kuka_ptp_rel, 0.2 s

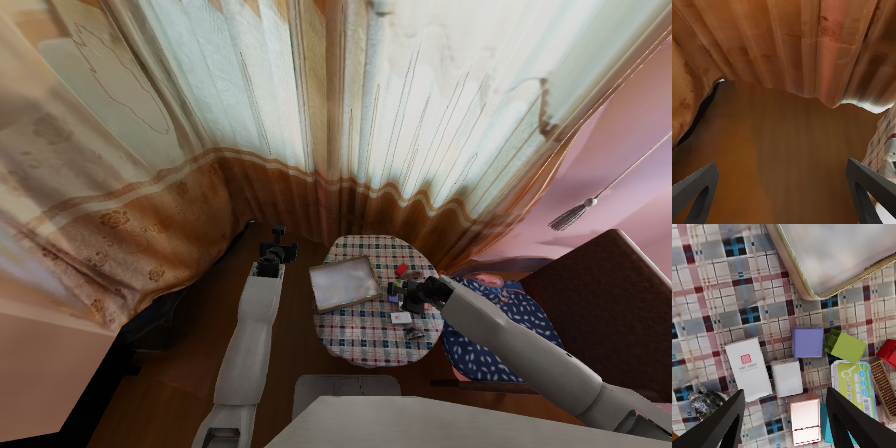R joints -3 -46 40 102 19 -39 49, 411 -202 133, 15 22 -96, 97 -22 10, 57. L joints -5 9 -1 -97 1 41 0, 599 279 222, 77 6 -63, -3 -99 -14, 89. Torso joints -275. Base. Camera 158 59 953, 60 0 -80, 0 -100 0

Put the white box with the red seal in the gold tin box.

R: PTP_REL {A1 -3.30, A2 -0.77, A3 5.53, A4 -0.90, A5 3.73, A6 1.85, A7 5.24}
R: GRIP(57.8)
L: GRIP(89.4)
